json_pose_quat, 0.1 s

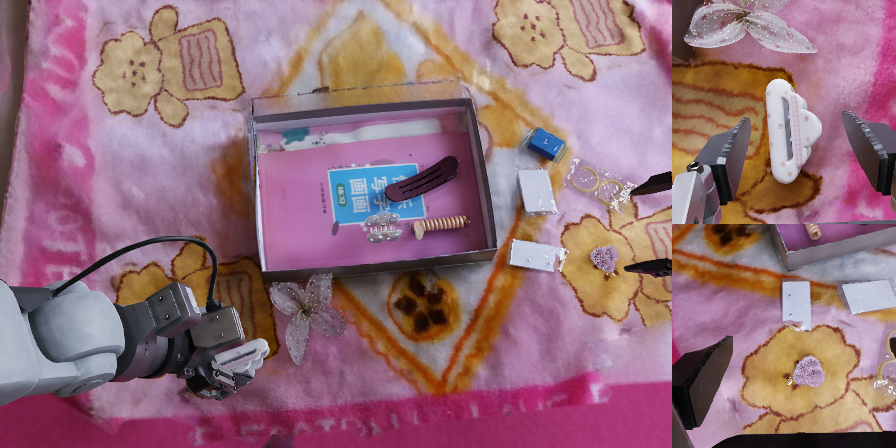R 472 -250 132, 11 61 -79, 99 -17 0, 99. L 329 219 55, 16 -39 -91, -92 -39 1, 58. Camera 94 94 1064, 38 1 -93, 2 -100 0
{"right": {"position": [0.472, -0.250, 0.132], "rotation": [0.210, -0.724, -0.608, -0.250], "gripper": 0.099}, "left": {"position": [0.329, 0.219, 0.055], "rotation": [0.121, 0.814, -0.541, 0.176], "gripper": 0.058}}

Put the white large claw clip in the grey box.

{"right": {"position": [0.472, -0.250, 0.131], "gripper": 0.100}, "left": {"position": [0.330, 0.218, 0.038], "rotation": [0.121, 0.815, -0.539, 0.175], "gripper": 0.059}}
